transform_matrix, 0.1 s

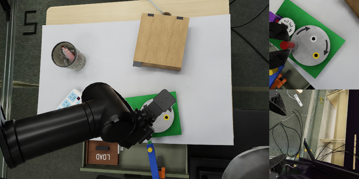R 486 -335 195, 79 22 -57, 27 -96 0, 92. L 101 308 94, -2 -1 -100, -71 -70 2, 21. Camera 147 216 865, 10 17 -98, 3 -99 -17
right matrix: 0.549 0.271 0.791 0.486 0.153 -0.963 0.224 -0.335 0.822 -0.002 -0.570 0.195; gripper: 0.092
left matrix: 0.702 -0.712 -0.016 0.101 -0.712 -0.702 -0.014 0.308 -0.001 0.021 -1.000 0.094; gripper: 0.021

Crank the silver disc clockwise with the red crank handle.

left matrix: 0.704 -0.710 0.003 0.112 -0.710 -0.704 0.000 0.316 0.003 -0.002 -1.000 0.094; gripper: 0.006
